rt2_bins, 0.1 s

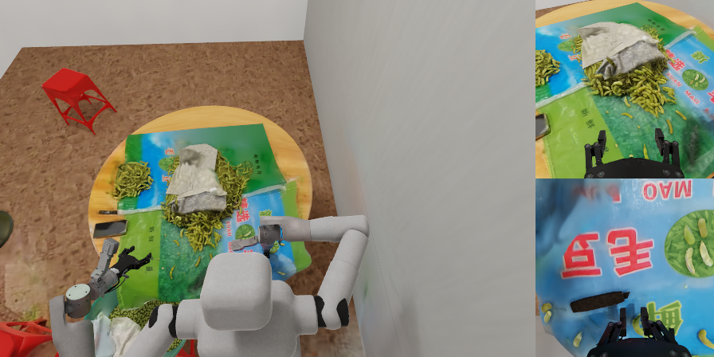R 295 -61 44, 2 8 -100, 100 4 3, 20. L 258 418 243, 73 -35 -59, -41 -91 2, 70. Camera -83 -47 1302, 52 -3 -85, -6 -100 0

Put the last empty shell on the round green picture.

0 118 124 127 132 127 118 179 128 128 128 128 128 128 0
